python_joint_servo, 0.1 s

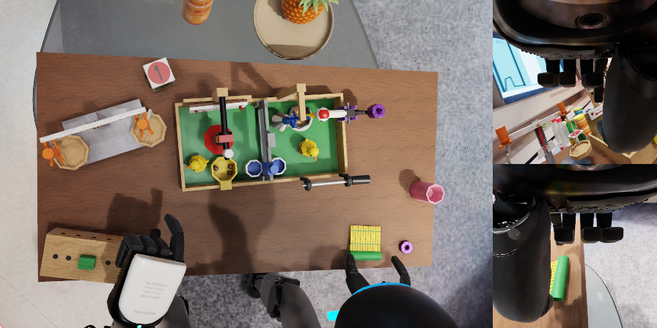R joints 22 -17 9 -34 8 23 -65, 77 -243 187, 54 -4 -84, 7 100 -1, 89, tips -31 -46 210, -32 -152 218, -11 -72 124, 12 -75 124, 33 -86 130. L joints -1 74 -48 -29 43 53 74, 180 195 316, 68 -12 -72, 60 -47 64, 32, tips 3 77 200, 4 127 207, 10 76 122, 32 81 120, 54 87 122. Camera 314 189 1016, -4 -18 -98, 3 -98 18
right.servo_j([0.377, -0.293, 0.164, -0.588, 0.146, 0.403, -1.137])
right.gripper.move(0.089)
right.move_thumb(-0.031, -0.046, 0.210)
right.move_index(-0.032, -0.152, 0.218)
right.move_middle(-0.011, -0.072, 0.124)
right.move_ring(0.012, -0.075, 0.124)
right.move_little(0.033, -0.086, 0.130)
left.servo_j([-0.012, 1.298, -0.839, -0.515, 0.751, 0.919, 1.298])
left.gripper.move(0.032)
left.move_thumb(0.003, 0.077, 0.200)
left.move_index(0.004, 0.127, 0.207)
left.move_middle(0.010, 0.076, 0.122)
left.move_ring(0.032, 0.081, 0.120)
left.move_little(0.054, 0.087, 0.122)

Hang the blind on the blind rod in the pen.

right.servo_j([0.396, -0.296, 0.184, -0.589, 0.134, 0.398, -1.135])
right.gripper.move(0.096)
right.move_thumb(-0.031, -0.047, 0.210)
left.gripper.move(0.030)
left.move_thumb(0.004, 0.077, 0.200)
